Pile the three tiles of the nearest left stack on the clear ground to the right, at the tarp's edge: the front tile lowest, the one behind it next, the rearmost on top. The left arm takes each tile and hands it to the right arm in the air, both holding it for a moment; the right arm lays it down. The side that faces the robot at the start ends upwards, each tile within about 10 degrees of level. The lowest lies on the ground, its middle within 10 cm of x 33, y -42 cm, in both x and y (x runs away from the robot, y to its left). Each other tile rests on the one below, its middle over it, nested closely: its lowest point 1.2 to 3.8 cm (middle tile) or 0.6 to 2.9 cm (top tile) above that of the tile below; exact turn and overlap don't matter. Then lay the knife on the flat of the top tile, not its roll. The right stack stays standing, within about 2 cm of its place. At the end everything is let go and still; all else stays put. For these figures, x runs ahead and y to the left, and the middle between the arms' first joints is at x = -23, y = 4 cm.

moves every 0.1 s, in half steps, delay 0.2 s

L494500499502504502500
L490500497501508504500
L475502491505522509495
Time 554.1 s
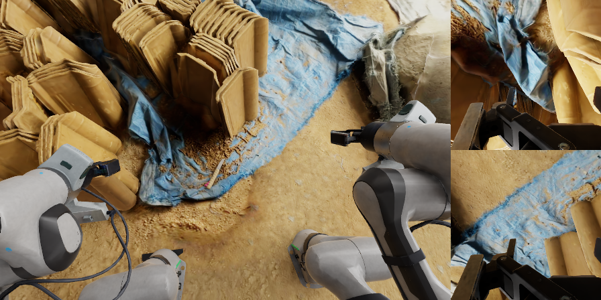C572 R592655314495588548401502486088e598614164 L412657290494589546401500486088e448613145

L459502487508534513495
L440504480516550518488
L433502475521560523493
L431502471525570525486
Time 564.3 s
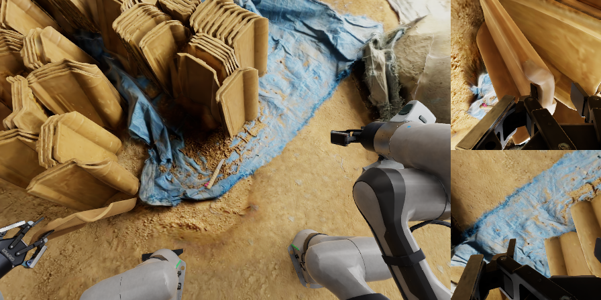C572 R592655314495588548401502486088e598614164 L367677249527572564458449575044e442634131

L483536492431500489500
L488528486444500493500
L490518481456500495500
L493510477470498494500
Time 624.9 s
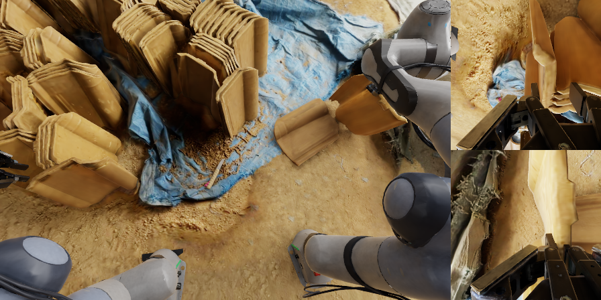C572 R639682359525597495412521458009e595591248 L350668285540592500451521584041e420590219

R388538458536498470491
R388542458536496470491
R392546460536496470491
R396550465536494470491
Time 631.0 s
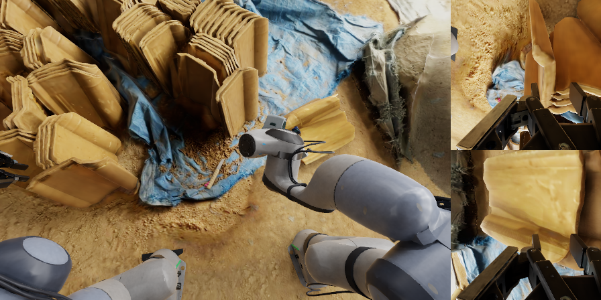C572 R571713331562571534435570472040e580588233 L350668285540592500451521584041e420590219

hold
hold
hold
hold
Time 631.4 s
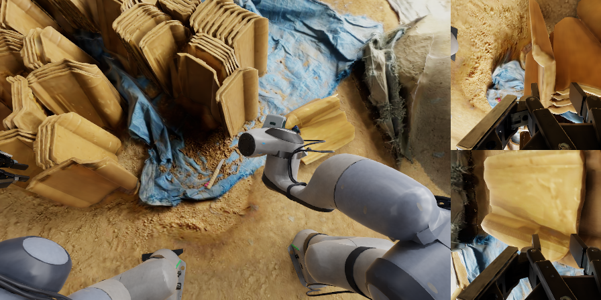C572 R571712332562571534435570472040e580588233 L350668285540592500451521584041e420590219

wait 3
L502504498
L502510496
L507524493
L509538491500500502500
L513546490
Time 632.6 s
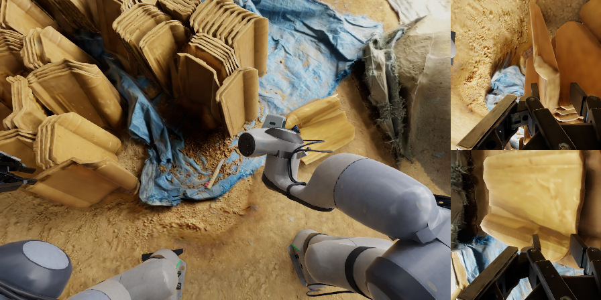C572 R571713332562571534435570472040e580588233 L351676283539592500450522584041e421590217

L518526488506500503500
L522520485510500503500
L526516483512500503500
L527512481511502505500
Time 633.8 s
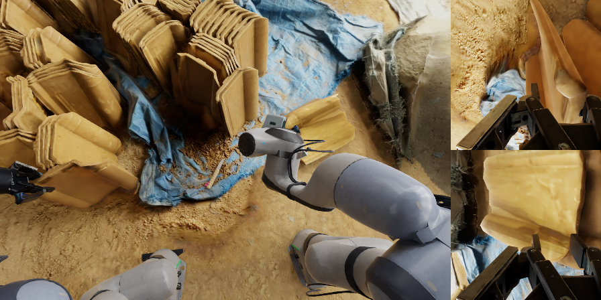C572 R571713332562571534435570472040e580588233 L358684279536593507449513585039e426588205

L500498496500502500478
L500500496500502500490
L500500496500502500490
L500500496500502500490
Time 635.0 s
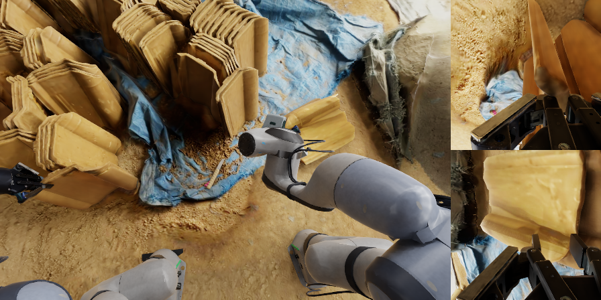C572 R571713332562571534435570472040e580588233 L358683279535593507450512586010e426588204

R500492498502504502500 L504498499
R500484498501506504500 L508496499498498502490
R501464492501516510500 L522488503497498508490
R500446486498526516500 L535482506496498514490
R501416478497538522500 L559474511495498522490
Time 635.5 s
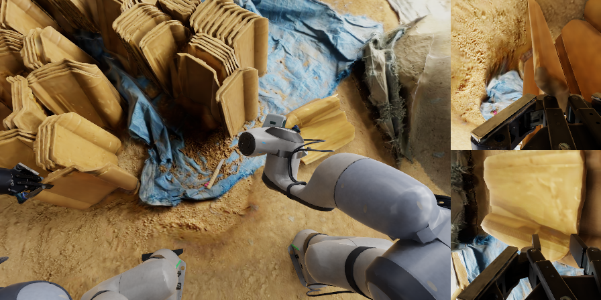C572 R571712332561572533433570474040e580588232 L358683279534594507450512586010e427588203

R502390472497546526500 L580466518495496526490
R500368468496554532500 L598462520494496530490
R497356461496558536500 L610462522496494532490
R495352459493562539500 L614460522496494530490
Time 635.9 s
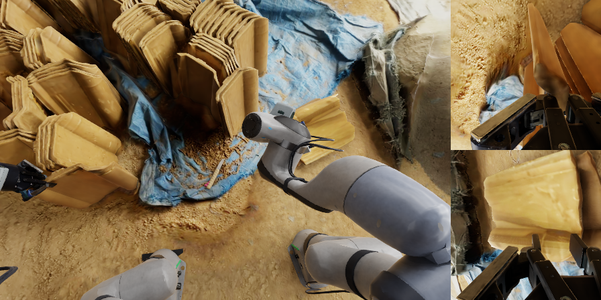C572 R572699330558579519421561490040e581588225 L364679280521598503450509586010e433588195

R491354459493564541500 L612460522498496528490
R481362461493564543500 L604448523499496520490
R472372464492564545500 L598436524500498514490
R454388468492566545500 L588412525501498508490
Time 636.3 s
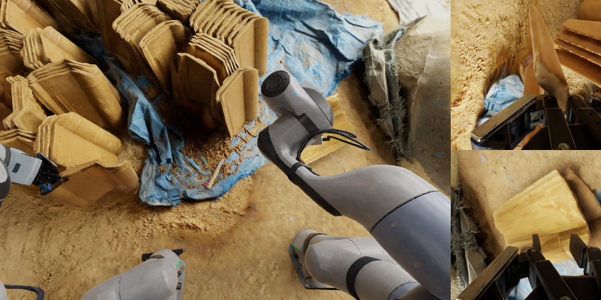C572 R573679326548588503413547514040e583588217 L377674282506600500449503586010e440589185

R439400472493568543500 L578386524502500502490
R414418475493570543500 L577366526504500499490
R396430477493570543500 L574344536511500495490
R377444481491570543500 L586344551515502494490
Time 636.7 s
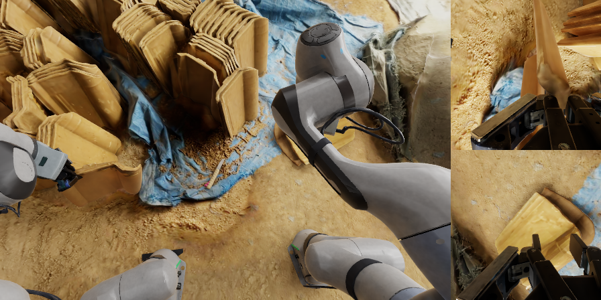C572 R568660321523597488415526545040e584588214 L391668282500600494452505588010e445591180

R369452482489570543500 L607352560517504492491
R365456483489570543500 L641380568518508488490
R363458485489570543500 L664402571516512486490
R365456485489570543500 L684424574514514484490
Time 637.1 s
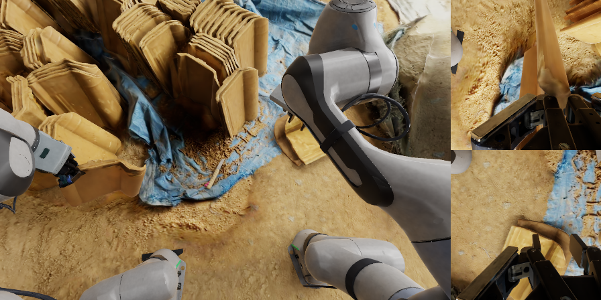C572 R553653318500599483429512569040e584588215 L400656285499600495455504589010e445592177

R367454485491570543500 L695434571514514484490
R373454486493566541500 L699440571512514481490
R381456481493564537500 L699440571512514481490e475490523
R398468477494554532500 L698442575514514482490
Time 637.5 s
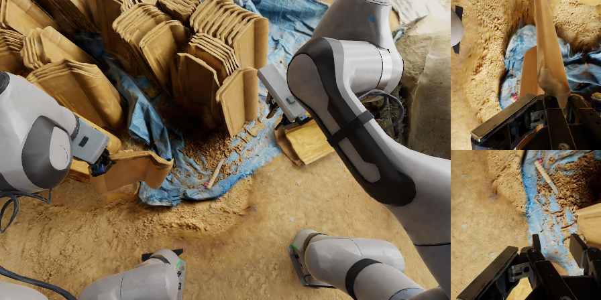C572 R532645317470594484458502591040e584588213 L428654292502600497466504594010e445592176

R414478475495548526500 L697442583515514480490
R437488476496536520500 L700442592513514477490
R452494480496528516500 L704442596511514477490
R468500482497518512500 L700440596511514477490
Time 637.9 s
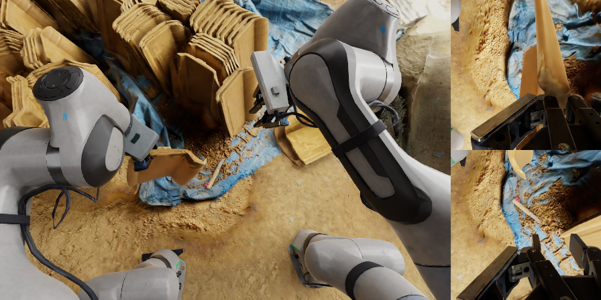C572 R520640316455589491480500598040e584589208 L454654296504600498476503597010e444591178

R478502485497512508500 L696440593509514475490
R481504488497510506500 L673438586509510475490
R481504490497508506500 L652436578507506475490
R481502488497508506500 L617434567507502477490
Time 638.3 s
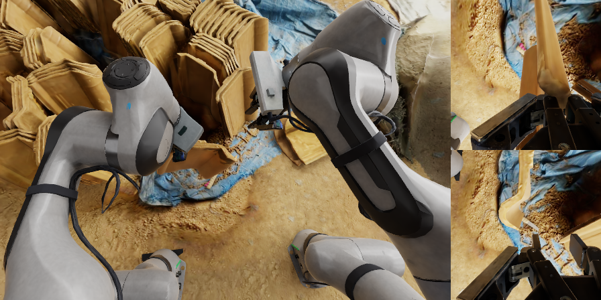C572 R518640316453588493484499599040e584589206 L477656303507600499486502599010e444589186

R481502488497506506500 L593432558507500479490
R485502488500506504500 L568432551507496479490
R491502491 L555430543506494481490
R497500494 L547432540506492481490
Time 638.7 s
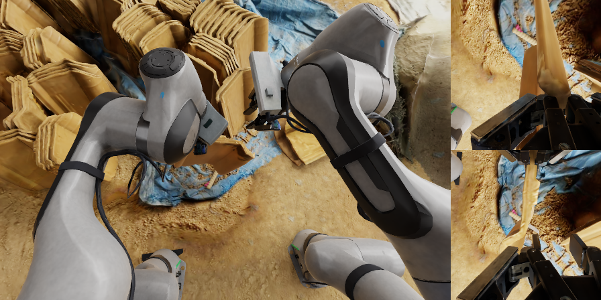C572 R516640315451587493487500599040e584589205 L487656306508600499491502600010e445588192

L546432538506492481490
L546432536506492481490
L546434536506494481490
R500500504 L540436535506494483490
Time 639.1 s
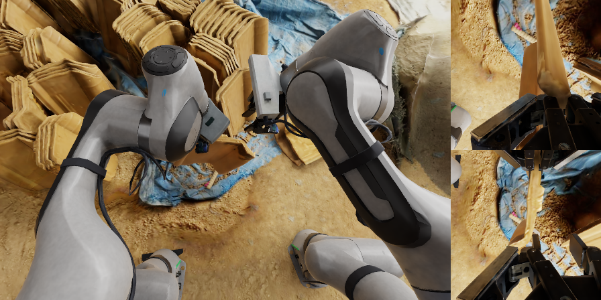C572 R516640314451587495488499599040e584590203 L488655307509600499490502599010e445588194

L532444532506496487490
L523452525505498491491
L514464516505500495491
L507478507
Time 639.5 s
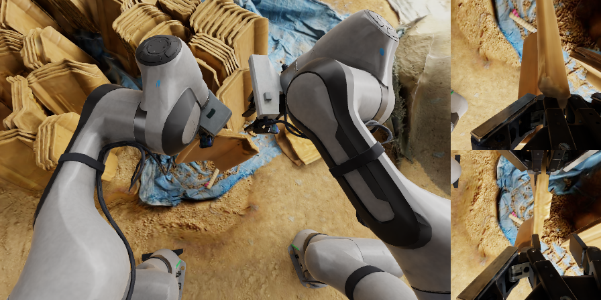C572 R516640314451587495488499599040e584590203 L492650311516599501487501599009e444588196

L500490498
L497498492
L495504491
L495504493
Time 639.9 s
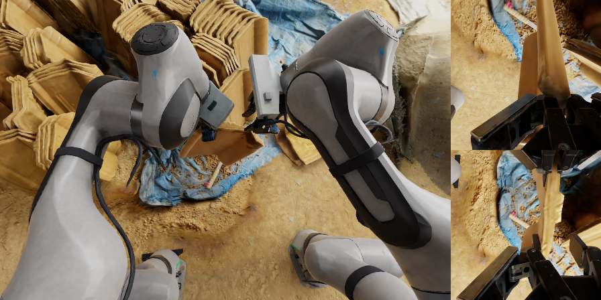C572 R516640314451587495488499599040e584590203 L494647312517598502487500599009e444588197

L497502496
L496502498
L496502498
L496502498
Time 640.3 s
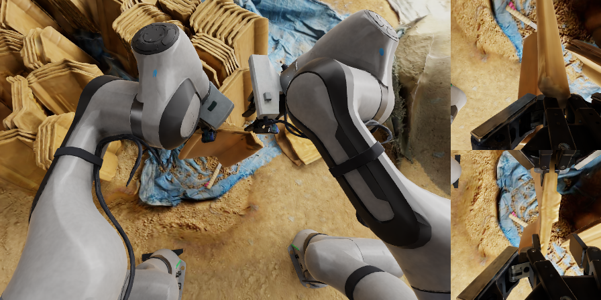C572 R516640314451587495488499599040e584590203 L494647312517599501488501599009e444588197

L496502498
R500496502 L496502498
R500496502 L496502498
R500496500
R498496500
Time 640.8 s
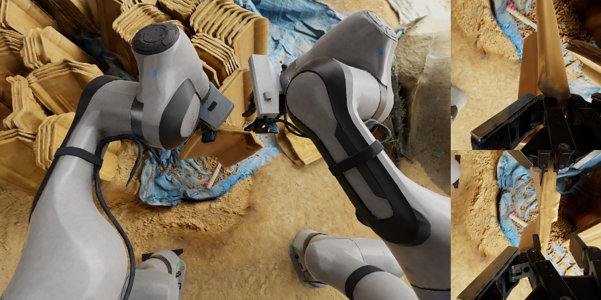C572 R516641314451587494488500599040e584590203 L493648312517599501488501599009e444588197

R498496500
hold
hold
hold
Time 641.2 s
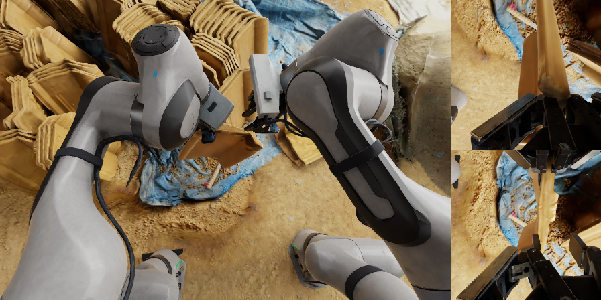C572 R516640314451587495488499599040e584590203 L493648311517599501487501599009e444588197

hold
L500500504
L500500504
hold
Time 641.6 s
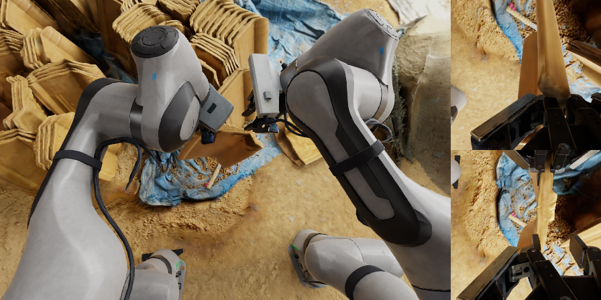C572 R516640314451587495488499599040e584590203 L493647311517599502487500599009e444588196

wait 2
R498506498
R495514495498502500500
R483532490498506500500
R473550487498512500500
R468564486500514500500
R466574484500516498500
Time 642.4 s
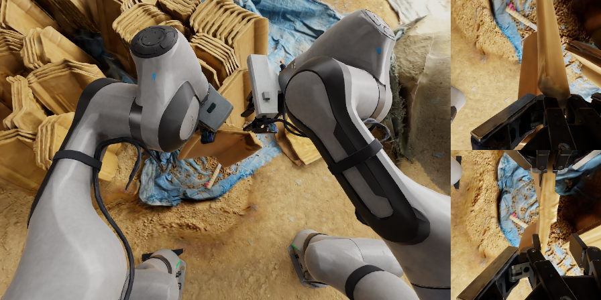C572 R514642314450586494488500599040e584590204 L493647311517599502487500599009e444588196

R472570484502514498500
R477562487502512498500
R487548490502510498500
R493536491502508498500
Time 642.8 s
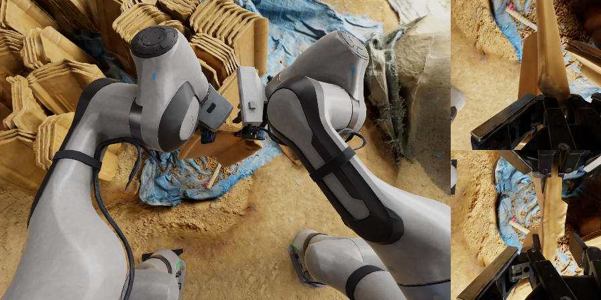C572 R509649313450586495491501600040e583590203 L493647311517599502487500599009e444588196

R497526494502508498500
R499520496502508498500
R500516496502508498500
R500514496502508498500
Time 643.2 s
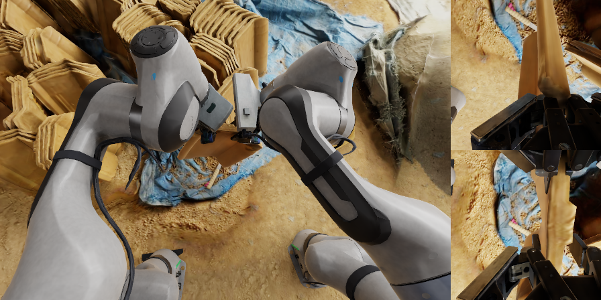C572 R507654312450586495492501600040e583590203 L493647311517599502487500599009e444588196

R502514496502508498460
R502514496502508498460
R503512494502506498460
R505506495502504498476
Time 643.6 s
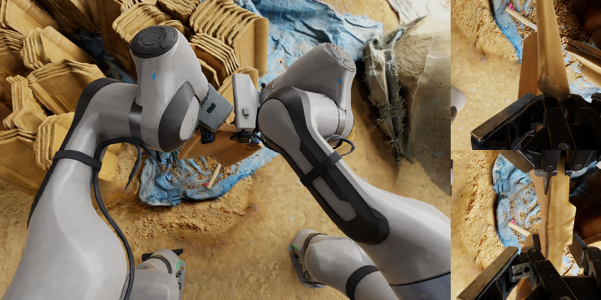C572 R506654312450586496493501600024e583590203 L493647311517599502487500599010e444588196

R509504495502504498490e498504484 L505500495
R511504493500504498491 L507502493
R509504493500502498491 L507502495
R509502493 L505500495
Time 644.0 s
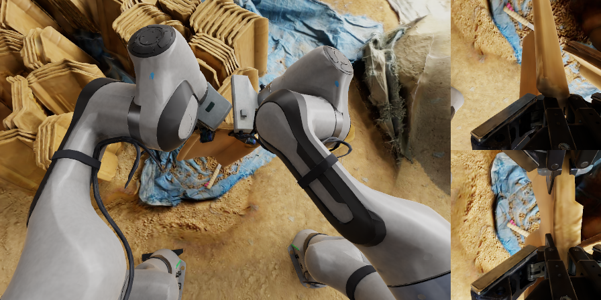C572 R506655312450587497494500600009e583590203 L492647312517598503487499599010e444588196

R509502495 L504500497
R507502495 L504500497
R506502497 L504500497
R508498497
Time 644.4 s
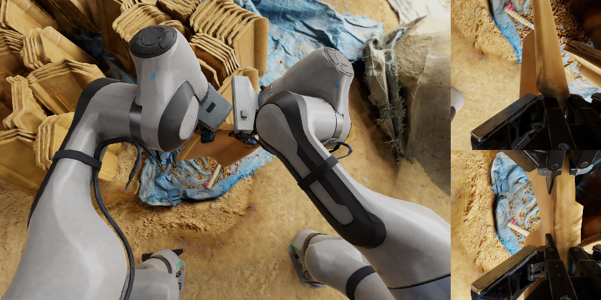C572 R506655312450587497494501600009e583590202 L493648312517599503487500599009e444588196

R508494499
R510484499
R512474501
R514464502
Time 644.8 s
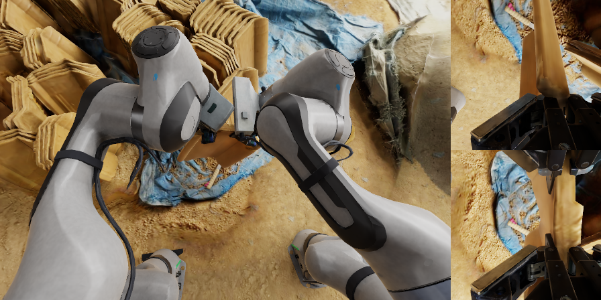C572 R507655311450587497495500600009e583590201 L493648311517599502488500599009e444588196

R516456502
R514456502 L496502501
R512454503 L494506501
R510458503 L492508503
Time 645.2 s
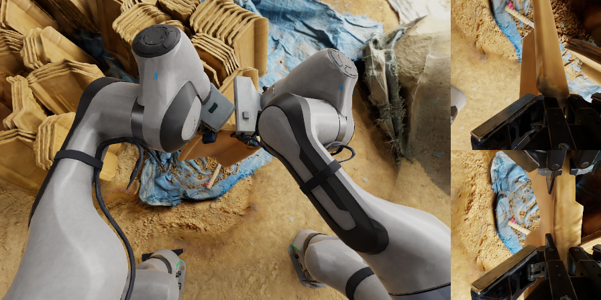C572 R508654311451587498496500600009e583591200 L494646311517599502488500599009e444588196

R509460505 L492510503
R509460505 L492512503
R509460505 L492512503
R509460505 L492512503
R509460505 L492510503
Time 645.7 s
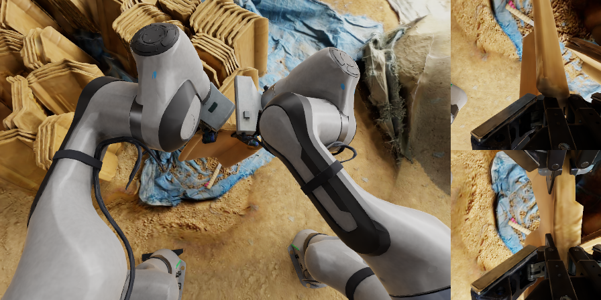C572 R508653311451587498495500600009e582591200 L494646311518598502488500599009e444588196

R509462505 L492510503
R507466505 L492512503
R503472504 L492512503
R501480504 L490512503
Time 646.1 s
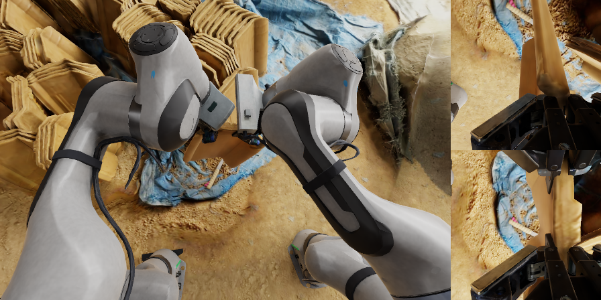C572 R509651311451587497495501600009e582591200 L494646311518598502488500599010e444588196

R498488504 L490512503
R498492504 L490512503
R498494504 L490512503
R498494504 L492512503
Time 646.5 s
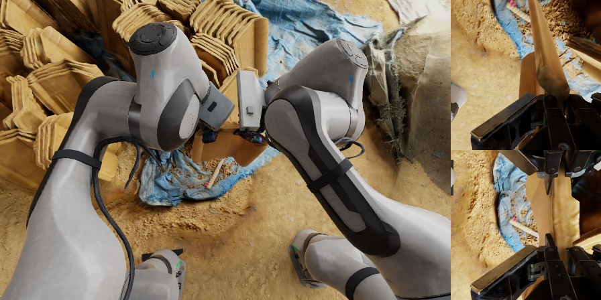C572 R509649311451587497495501600009e583591200 L494646311518598502488500599009e444588196

R498494504 L492512503
R498494504 L492512503
R498494502 L492512501
R498494502 L492510501
R498494502 L494510501
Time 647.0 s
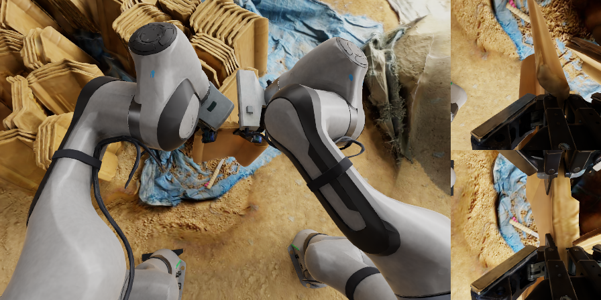C572 R509649311451587496495501600009e583591201 L494646311518598502487500599009e444588196

R500494502 L494510501
R500494502 L494508501
R500494502 L494508501
R500494502 L494508501
R500494502 L494508501
R500494502 L494508501
R500494502 L494508501
R500494502 L494508501
R500494502 L494508501
R500494502 L494508501502500502539
R500494502 L494508501502500502539
R500494502 L494508501502500502539
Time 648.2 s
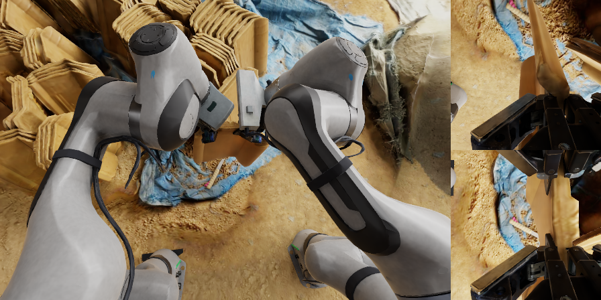C572 R509649311451587496494501600009e583591201 L494646311518598502487501599009e444588196

R496494503 L504506497500502500526
R493494505 L511502493498502500512
R491494505 L517498492
R490496503 L517498492
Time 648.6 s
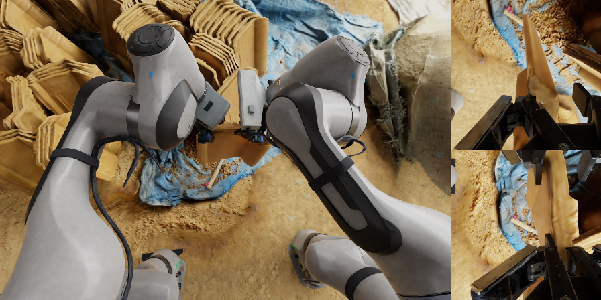C572 R510649311452587496494502600009e583590201 L491648312516599503486500599048e444588196

R490496503 L515498494
R490498503 L511498495
R490500503 L506496497
R490500501 L504496499
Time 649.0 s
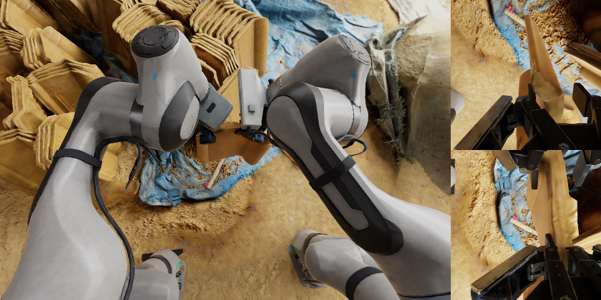C572 R510648311451587496494501600009e583590201 L493648312516599502488500599048e444588196

R492502499 L504496499
R492502497 L504488499
R494502497 L502480498
L500460498
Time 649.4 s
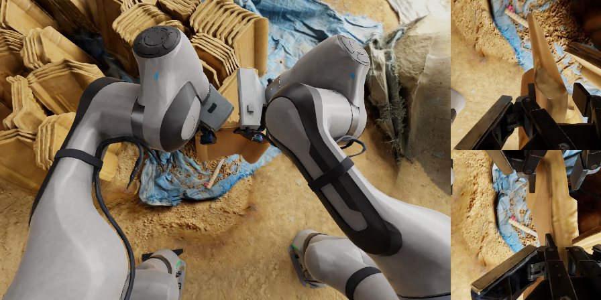C572 R509648312451587497494500600009e583591201 L493648312516599502488500599048e444588196

L497442496
R510502503500498500491 L477428491498500498509
R518504504500496500491 L455420486498498498509
R539502509500486498491 L416434475498498498506
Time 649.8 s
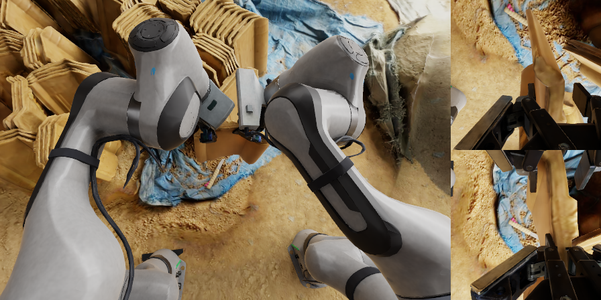C572 R509648311451587497494500600009e583591201 L493643311516599503488499599048e444588196

R563502516500476496491 L386450463
R596502522499464492491 L347476447
R623504530500454488491 L325494434
R652500541498442484491 L308512423
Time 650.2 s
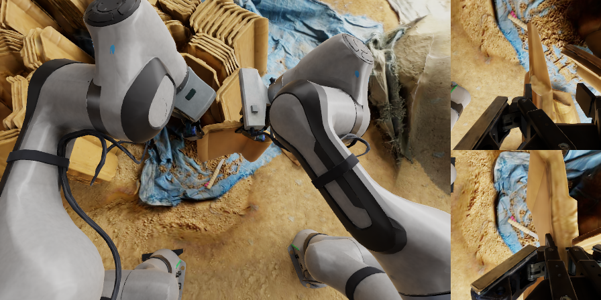C572 R513648312451587495487498599009e584590202 L480633310518598502487501599055e442588193

R667498549498432482491 L303524417
R678496559498426482491 L305528415501502504495
R682496563496424481491 L313528416501502504495
R681498567498424482491 L338526425501502504494
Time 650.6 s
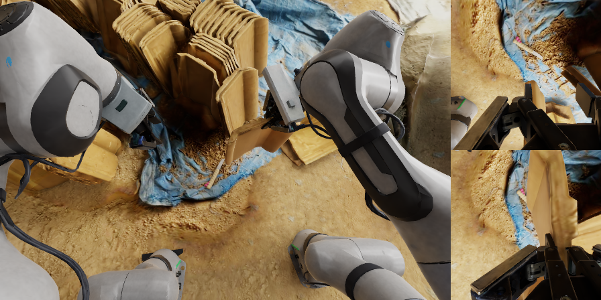C572 R535648317460590484458497591009e586588211 L451633302519598502487501599055e440590184

R681500567498426482491 L361524434
R679500569500428482491 L402520447
R679500569500428482491 L433518459
R677500571500430484491 L464514469
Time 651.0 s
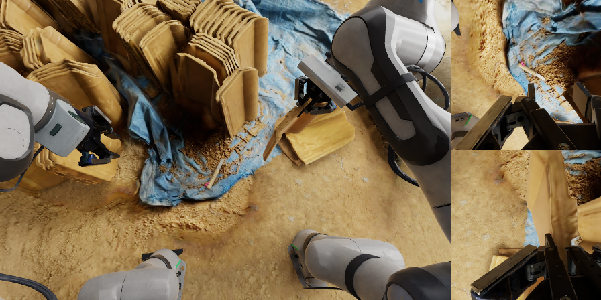C572 R561649328473593476429497570009e588587225 L429636294519598503487500599049e439591178

R676500573500432484491 L481510475
R676500575502432484491 L489508478
R678502575502432484491 L491508479
R678502573500432484491 L491508479
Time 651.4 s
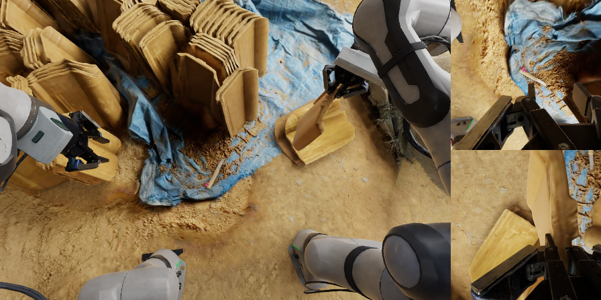C572 R586650340486596476410497544009e590589238 L425636293519598503487500599049e439592177

R680500573500432484491 L491508479
R680500575502432484491 L492506481
R682500579504432484491 L496504485
R677504581504434482491 L497502490
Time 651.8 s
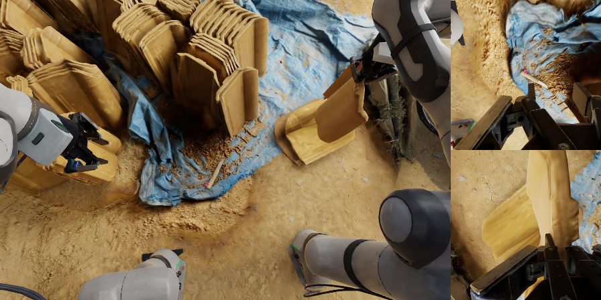C572 R610651351497598478401500513009e594592249 L424637291517598502488500599049e439592176

R674508578504434482491 L499500496
R654516570502438482491
R638522560502442484491 L500500504
R611528546500452486491 L499500506
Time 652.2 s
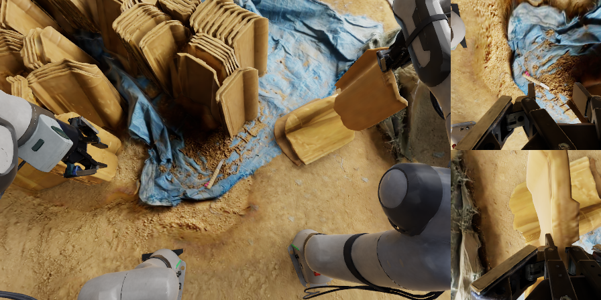C572 R631652362505599485401503487009e598595257 L424637289517599502488500599049e439593174

R593530534498458486491 L499500506
R566528520496466485491 L499500506
R549526510496472485491 L499500506
R534518502494478487491 L499500506
